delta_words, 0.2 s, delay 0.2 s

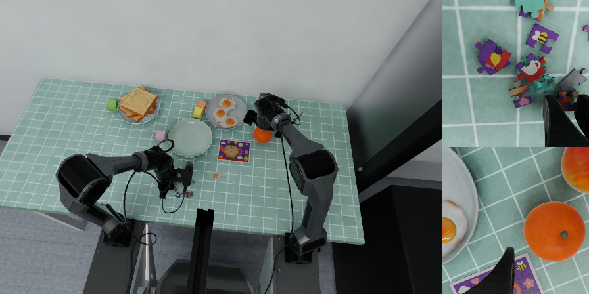R 180 878 543, 12 97 22, 88 0 -48, 99. L -173 960 342, -1 100 0, -11 -1 -99, 19. Camera 979, 2 89 46, 100 -2 0

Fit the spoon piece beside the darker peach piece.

R right 0 open 1 L right 1 up 24 away 2 tipaway 0 close 1
